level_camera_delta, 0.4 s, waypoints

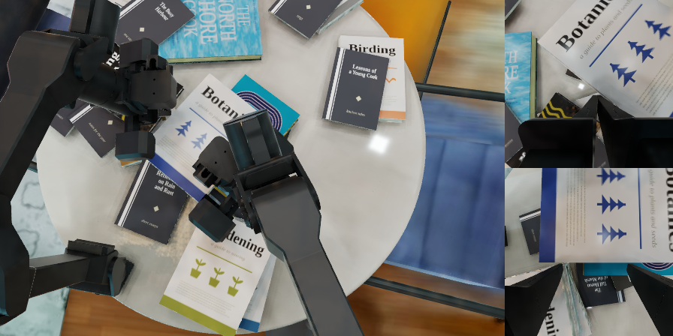R -38 639 117, -36 89 27, 63 2 78, 80. L -149 629 231, 42 91 6, 0 7 -100, 0. Camera 771, 0 98 21, 100 0 0

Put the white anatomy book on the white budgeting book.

R519497390500485498499 L511504372497501493500
